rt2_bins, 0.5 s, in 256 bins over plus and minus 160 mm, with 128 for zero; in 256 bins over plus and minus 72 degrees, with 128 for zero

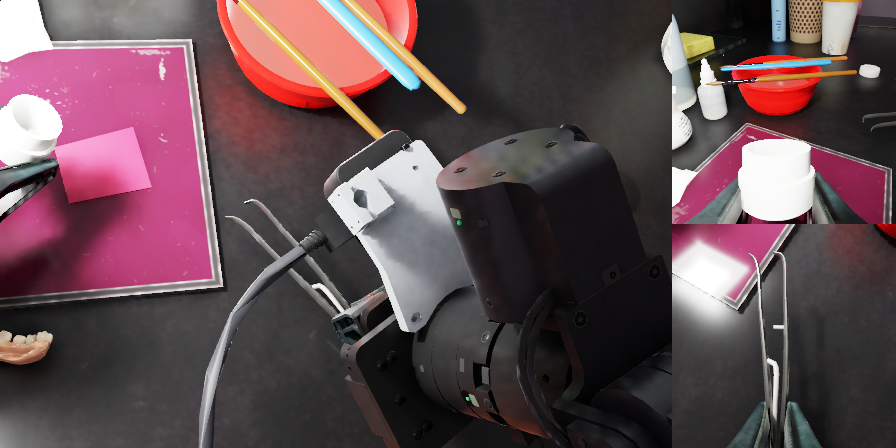R 237 -185 50, 47 29 -83, 53 -85 0, 11. L 337 -18 64, 45 -88 -14, -89 -45 1, 31. Camera 3 3 713, 39 -25 -89, -15 -97 20

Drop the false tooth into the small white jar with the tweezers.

0 123 117 117 128 128 128 228 128 128 128 128 128 128 206
